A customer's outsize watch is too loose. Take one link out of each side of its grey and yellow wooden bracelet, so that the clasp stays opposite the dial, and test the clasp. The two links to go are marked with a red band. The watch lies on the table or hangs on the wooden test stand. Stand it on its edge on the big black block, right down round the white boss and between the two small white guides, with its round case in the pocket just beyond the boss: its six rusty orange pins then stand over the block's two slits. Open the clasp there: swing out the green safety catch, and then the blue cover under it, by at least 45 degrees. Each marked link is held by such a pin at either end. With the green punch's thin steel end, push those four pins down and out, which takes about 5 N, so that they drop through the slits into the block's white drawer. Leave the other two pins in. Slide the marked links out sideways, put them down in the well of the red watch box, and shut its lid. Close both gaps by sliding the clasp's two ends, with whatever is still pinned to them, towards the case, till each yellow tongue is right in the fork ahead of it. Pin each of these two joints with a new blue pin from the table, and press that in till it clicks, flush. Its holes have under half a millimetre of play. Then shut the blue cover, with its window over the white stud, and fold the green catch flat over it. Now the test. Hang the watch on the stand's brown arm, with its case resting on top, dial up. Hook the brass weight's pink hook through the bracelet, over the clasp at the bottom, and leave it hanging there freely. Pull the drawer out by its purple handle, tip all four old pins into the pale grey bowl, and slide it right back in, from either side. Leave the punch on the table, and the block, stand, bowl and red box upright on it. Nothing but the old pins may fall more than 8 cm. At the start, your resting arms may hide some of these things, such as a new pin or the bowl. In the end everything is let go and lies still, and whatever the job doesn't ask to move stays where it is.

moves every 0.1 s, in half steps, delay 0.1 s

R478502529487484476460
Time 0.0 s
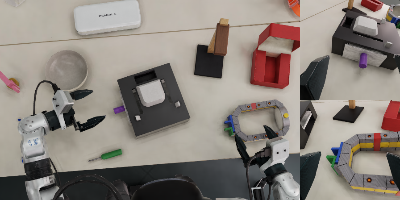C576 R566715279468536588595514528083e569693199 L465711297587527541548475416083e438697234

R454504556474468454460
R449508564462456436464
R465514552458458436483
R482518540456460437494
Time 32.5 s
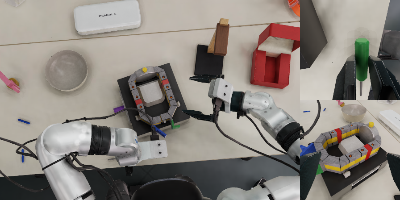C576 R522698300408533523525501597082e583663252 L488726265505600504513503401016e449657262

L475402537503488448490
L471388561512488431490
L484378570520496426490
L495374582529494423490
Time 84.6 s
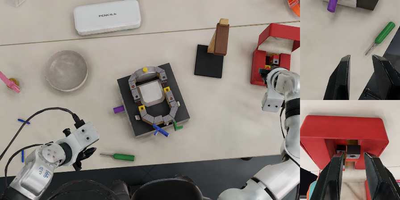C576 R585724321508589544401501516025e576666263 L462708270541587528556500417028e429653218

hold
hold
hold
hold
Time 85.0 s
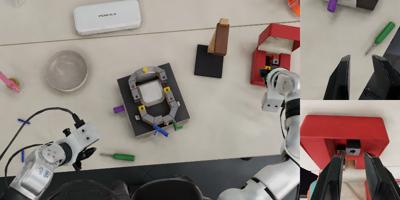C576 R585724321508589545401500517025e576666263 L462708270541587528556500417028e429653218

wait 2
R500484500
R500468500
R498448500
R496440499
R520420499508526517540
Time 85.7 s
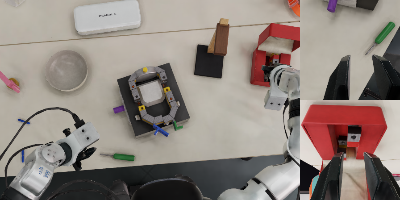C576 R585716322508589546401500517025e576663262 L462708270541587528556500417028e429653218

R547404498517552535540
R550408505528570548539
R535422511529570552520
R517442521533570553508
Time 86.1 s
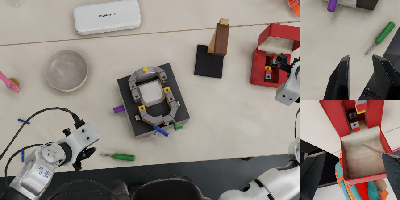C576 R594701322508584554417476550077e578659259 L462708270541587528556500417028e429653218

R513450526533572553500
R500462530535572553500
R484466540537570556500
R480486540535572555500
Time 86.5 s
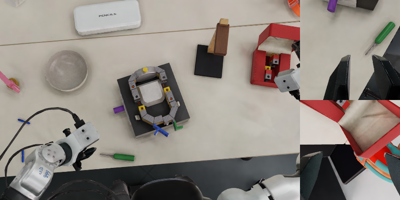C576 R597695326513575565456445571078e581661254 L462708270541587528556500417028e429653218

R476498541535574555500
R471522547533574551500
R464540556534574549500
R482536572522548531500e456560569
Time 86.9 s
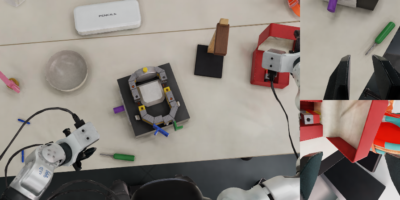C576 R590699335520566572507425566078e579665257 L462708270541587528556500417028e429653218

R513520581512528514500e428546585
R532496557506512499500
R533488521503506494500
R516494500
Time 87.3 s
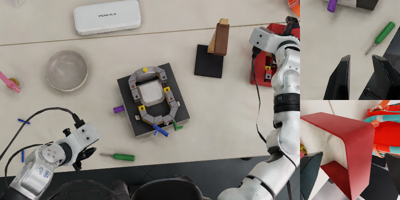C576 R593702344525564572522424561078e572671266 L462708270541587528556500417028e429653218

R495494503
R495494503
R495494505
R495494503
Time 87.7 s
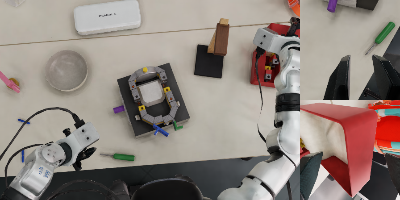C576 R593702344525564572521424561078e572671266 L462708270541587528556500417028e429653218

R495496503
R495498503
hold
hold
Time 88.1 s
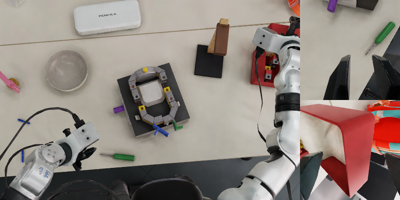C576 R592702345525564573520423561078e571671267 L462708270541587528556500417028e429653218

hold
hold
hold
R500518500
R500534500
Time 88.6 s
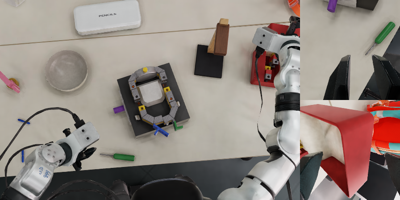C576 R592702345525564573520423561078e571671267 L462708270541587528556500417028e429653218

R502538498
R505532497
R499512478487502506500
R494502457472502510500
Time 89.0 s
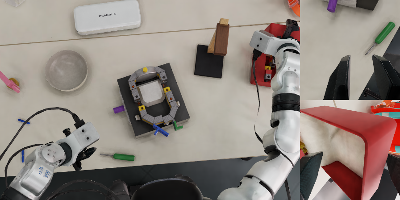C576 R592707345525565572519424562078e572672266 L462708270541587528556500417028e429653218

R483496431460500515500
R480500412453502518500
R472516407468500514500
R475532406483500508500
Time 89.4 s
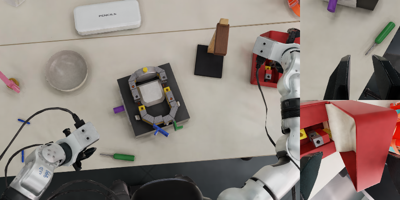C576 R591705332521580556524440576078e577668260 L462708270541587528556500417028e429653218

R470544413493498507500
R465540429499498506500
R470550441501500506500
R477558448
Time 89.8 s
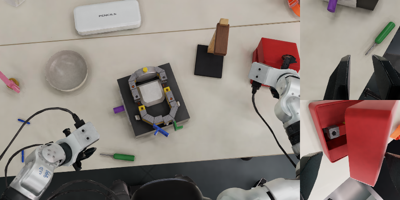C576 R587715317520583553524444579078e584666251 L462708270541587528556500417028e429653218

R485546466
R493528481
R501508492
R503506494
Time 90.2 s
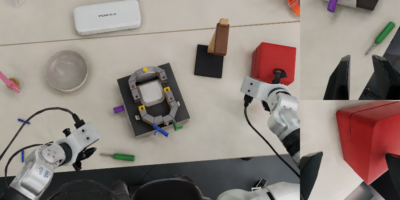C576 R585721313519582554525443578078e585666248 L462708270541587528556500417028e429653218

R503504492
R505504493
R503504492
R505504493
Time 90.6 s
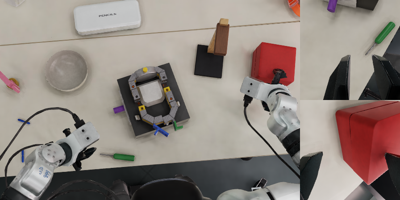C576 R585721313519582555525442578078e585666248 L462708270541587528556500417028e429653218

R505504493
R505504495
R503504494
R503504496
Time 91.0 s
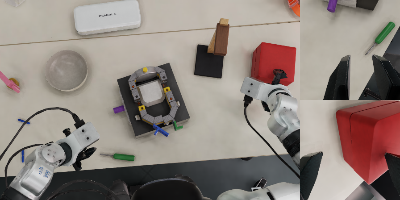C576 R585721313518582554525443578079e585665247 L462708270541587528556500417028e429653218

R503504496
R503504496
R501504496
hold
R500502498
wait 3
R501484496
R499466492
R495436489
R492408497508496501500
R442416514510490499492
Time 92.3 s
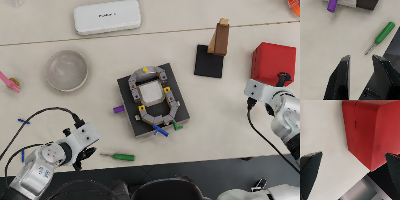C576 R587714308520585549527447580079e585662247 L462708270541587528556500417028e429653218

R397436528508484497492
R371448531509474491484
R384450522508472483484
R384462508507462479484
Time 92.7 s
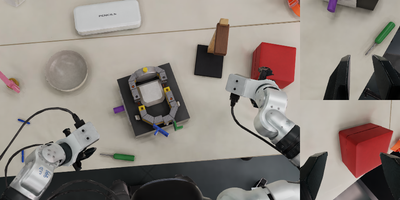C576 R566706311514585551517447583059e582663253 L462708270541587528556500417028e429653218

R380468504505456477484
R379476495504444472484
R376478493504436470484
R381486488502428468487
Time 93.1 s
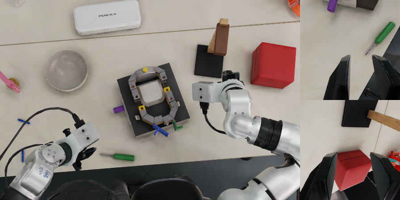C576 R544702309509585553483449585035e574663263 L462708270541587528556500417028e429653218

R379486485502420468493
R385490482503416466500
R390490481502414468500
R396492480502414468500
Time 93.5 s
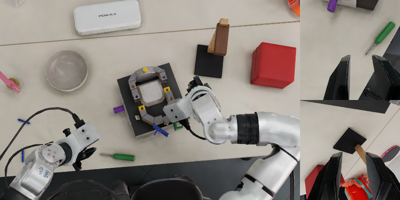C576 R524703304500586551437461567029e566660270 L462708270541587528556500417028e429653218

R400492480502414470500
R404494477500414470500
R409496473498414471500
R414500468496414471500
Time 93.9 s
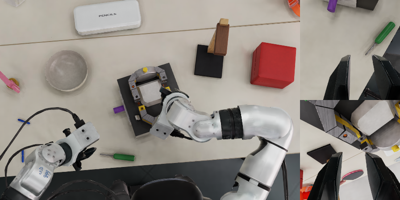C576 R509703299493589546407478529029e557658274 L462708270541587528556500417028e429653218

R418502466496412471500
R420504463496412471500e436472509
R421506459496412471500e428474506
R447502473498442484500
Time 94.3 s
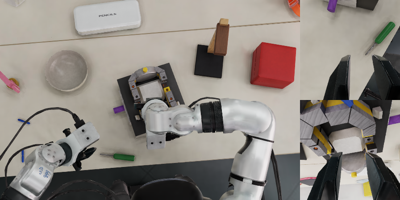C576 R496705293490592537402498480029e548656276 L462708270541587528556500417028e429653218

R473498488499472496500
R488490500502490502500
R486490500501494504500
R486488500503494505500
